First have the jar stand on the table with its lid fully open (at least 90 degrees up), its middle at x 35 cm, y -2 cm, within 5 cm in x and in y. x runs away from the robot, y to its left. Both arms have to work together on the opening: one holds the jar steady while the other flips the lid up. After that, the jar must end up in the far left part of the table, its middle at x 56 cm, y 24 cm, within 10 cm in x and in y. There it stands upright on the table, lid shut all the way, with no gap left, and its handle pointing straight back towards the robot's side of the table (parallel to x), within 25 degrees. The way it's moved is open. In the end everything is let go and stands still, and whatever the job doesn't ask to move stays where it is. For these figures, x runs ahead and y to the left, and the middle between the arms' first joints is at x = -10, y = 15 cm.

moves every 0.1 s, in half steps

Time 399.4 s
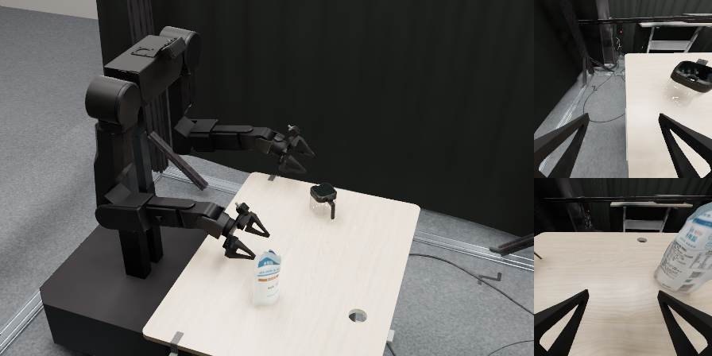C535 R495789578587538467464500407099e379785612 L536789687587538468465501406099e426784738

L499502492500506500500
L501498484498512498500
L503502472497524495500
L506506466499534494500
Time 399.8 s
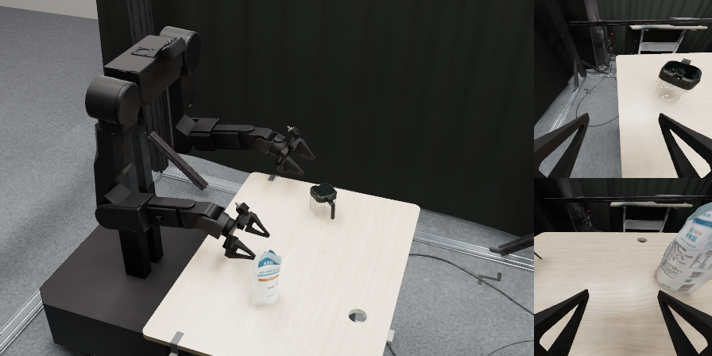C535 R495789578587538467464500407099e379785612 L535789683584536460457499410099e427784740

L508510463501538494500
L509506459499538494500
L509508459499538496500
L507512459497538495500
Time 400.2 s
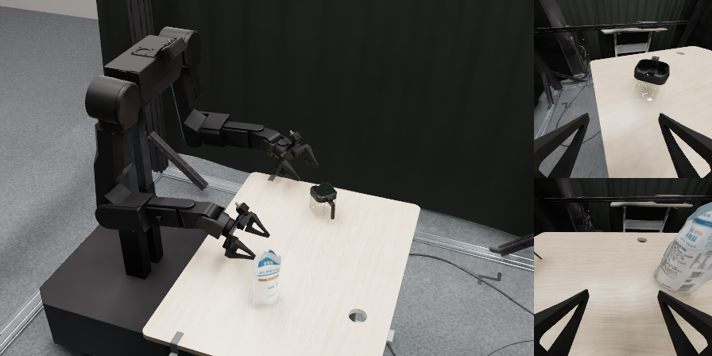C535 R495789578587538467464500407099e379785612 L534790673568532434431500428099e438781748

L510512463499536496500
L508514467498532498500
L510510477498522498500
L507510483500518500500
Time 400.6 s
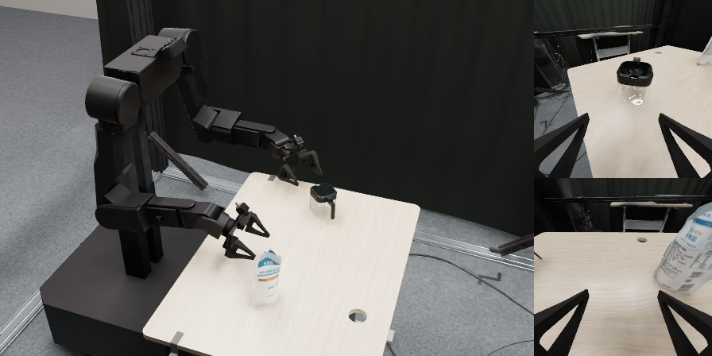C535 R495789578587538467464500407099e379785612 L535792666554529421417500444099e448778751

L505506483498518500500
L509502485498516498500
L510502490500512500500
L506504491500510500500
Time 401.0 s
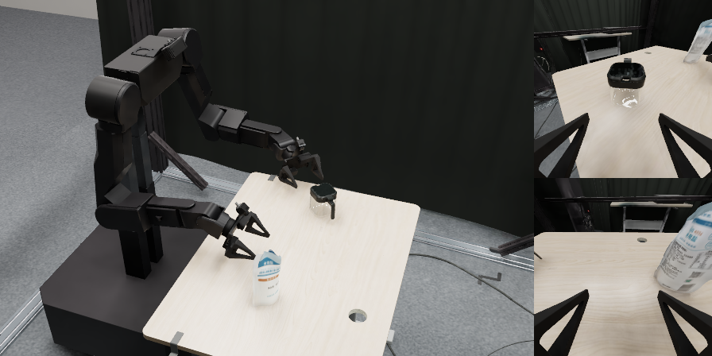C535 R495789578587538467464500407099e379785612 L535792663545528415412500453099e453776751

L504504489498512498500
L506504489498514498500
L509502493500510500500
L512500502
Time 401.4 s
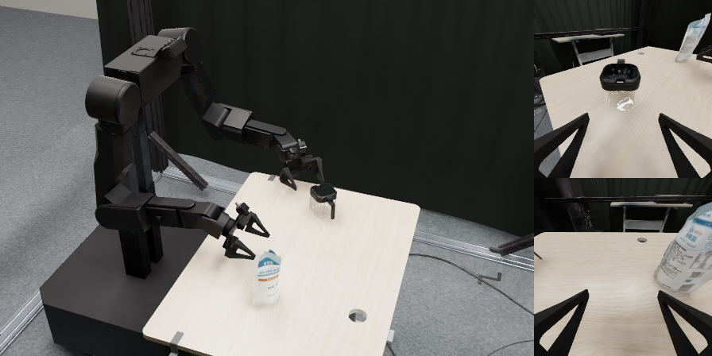C535 R495789578587538467464500407099e379785612 L535793661539527412409500459099e457775751

L506500503
L504500503
L504498503
L504498503
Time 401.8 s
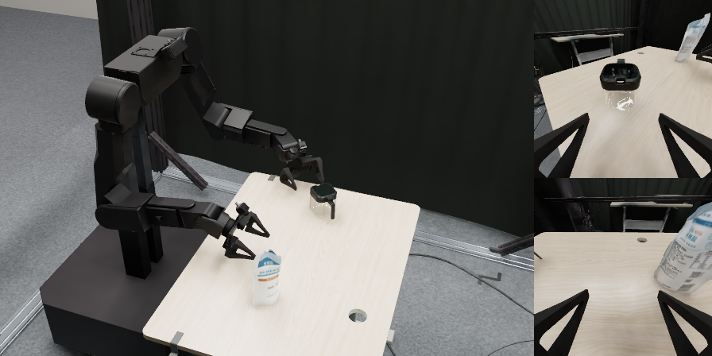C535 R495789578587538467464500407099e379785612 L535793661539527412408500460099e458774751

L506498503
L504498501
hold
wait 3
L508504487
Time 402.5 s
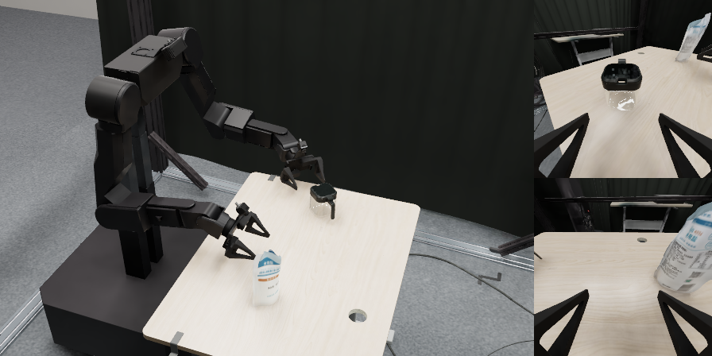C535 R495789578587538467464500407099e379785612 L535793661539527412408500460099e458774752

L515508472
L525510449500498500500
L526510433
L510508431
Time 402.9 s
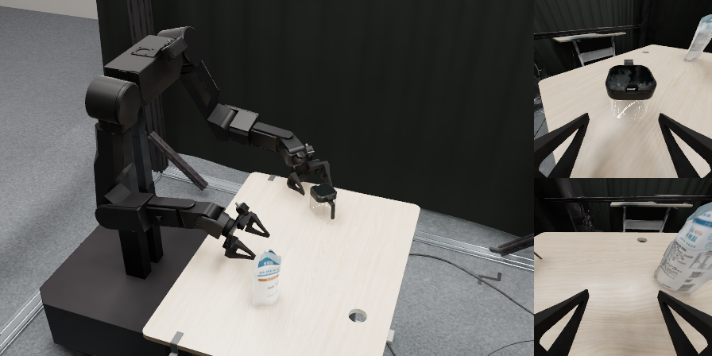C535 R495789578587538467464500407099e379785612 L541794654540527413409501459099e464774746

L506508442
L507508457
L507504457
L502498454
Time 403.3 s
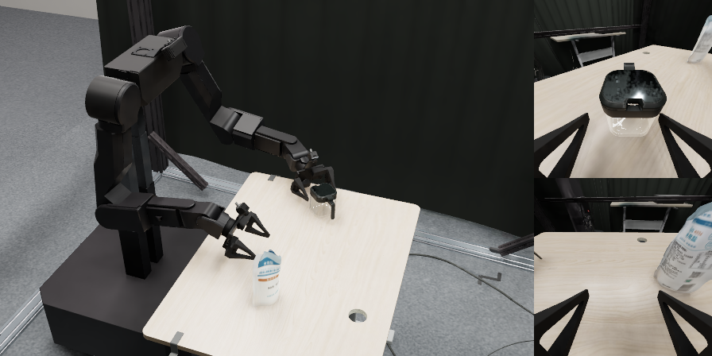C535 R495789578587538467464500407099e379785612 L544795649540528413409501459099e467774741

L499500459
L495502471
L497502473
L497500469
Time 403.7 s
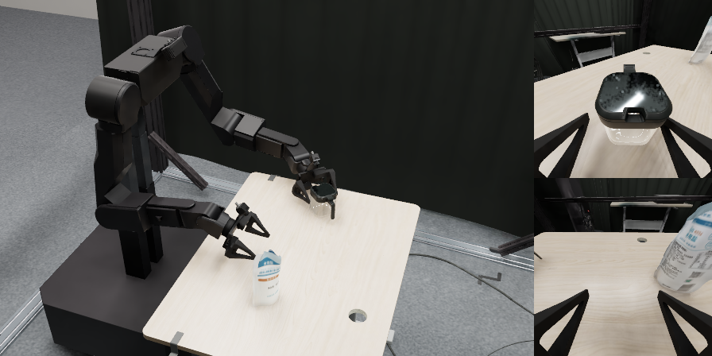C535 R495789578587538467464500407099e379785612 L545796647540528413409501458099e469773738

L498498463
L496496463
L495498469
L492500476
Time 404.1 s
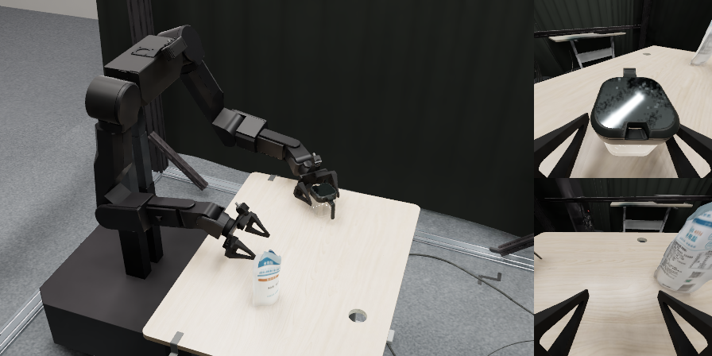C535 R495789578587538467464500407099e379785612 L546796644540528413409501459099e470773736

L492500478
L491498480
L491498480
L489496480
L490496478
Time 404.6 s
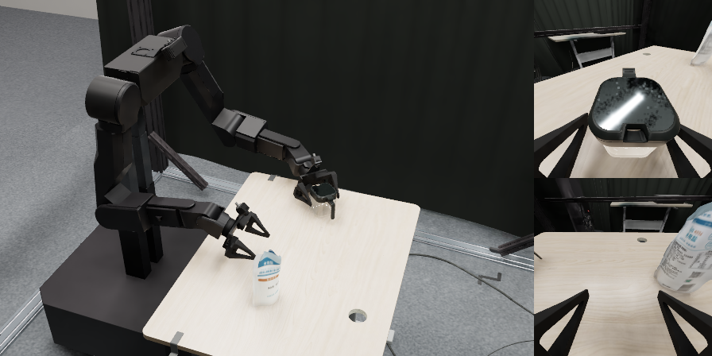C535 R495789578587538467464500407099e379785612 L546796643540527412409500459099e470773736

L493496483
L495498491
hold
hold
hold
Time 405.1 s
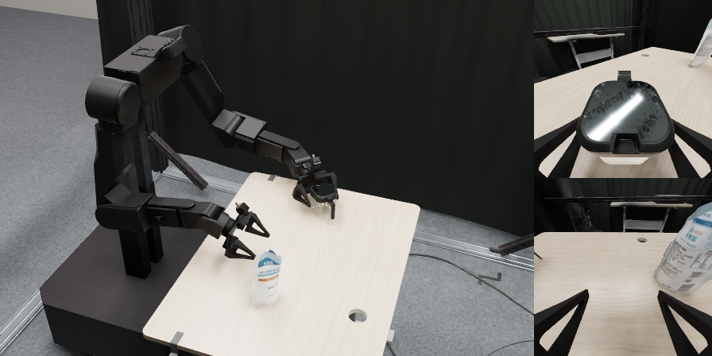C535 R495789578587538467464500407099e379785612 L545796641539527412409500459099e470774734

L500500500500500500460
L500500500500500500460
L500500500500500500460
L500500500500500500460
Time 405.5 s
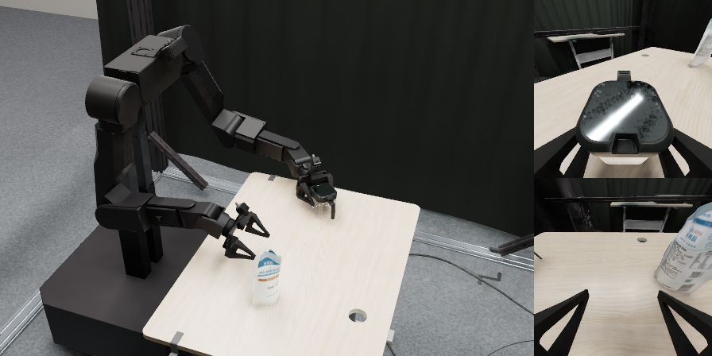C535 R495789578587538467464500407099e379785612 L545796641539527412409500459073e470774734

L500500500500500500460
L500500500500500500460
R498494502502492502500 L496492497500502500490
R493488503501486506500 L491486492500504500490
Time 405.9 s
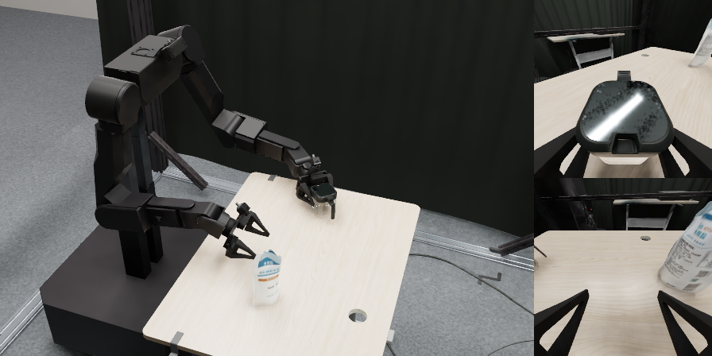C535 R495789580587540471468502405099e378784610 L545796641539527412409500459073e470774734

R486472500498476510500 L481476482500512500490
R484462501500468510500 L470466473498518500490
R481456495496466510500 L462460461496526497490
R483454491496468510500 L457458454495530495490
